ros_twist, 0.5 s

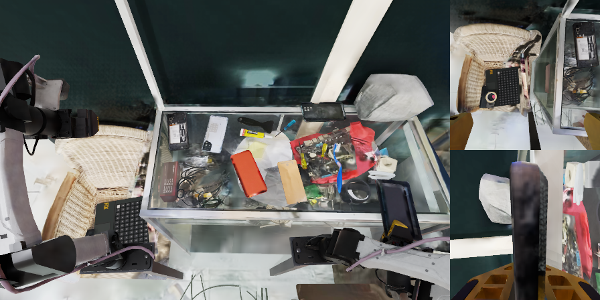R 62 -529 11, 94 -32 -11, -10 5 -99, 13. L 271 354 307, 47 0 -88, 2 -100 1, 94. Camera -96 -16 865, 46 0 -89, -3 -100 -1

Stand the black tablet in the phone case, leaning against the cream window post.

right_twist: {linear: {x: 0.000, y: -0.004, z: 0.055}, angular: {x: 0.00, y: -0.01, z: -0.03}}
right_gripper: {position: 0.000}
left_twist: {linear: {x: 0.000, y: 0.000, z: 0.000}, angular: {x: 0.00, y: 0.00, z: 0.00}}
left_gripper: {position: 0.094}
